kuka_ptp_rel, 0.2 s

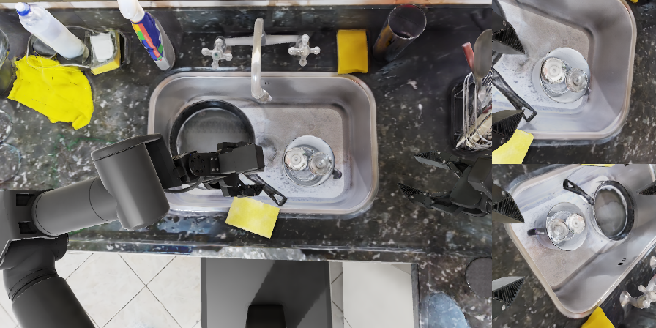R joints -106 -108 99 -133 -57 44 46, 370 -313 282, 35 54 -76, 84 -54 1, 67. L joints -72 44 -58 -129 67 79 -21, 374 14 253, 8 -54 -84, -99 -13 -1, 70. Camera 291 -3 1017, 13 6 -99, 0 -100 -6

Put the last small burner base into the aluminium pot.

R: GRIP(67.9)
L: PTP_REL {A1 4.92, A2 5.63, A3 7.51, A4 -3.07, A5 6.54, A6 -2.65, A7 4.18}
L: GRIP(70.0)
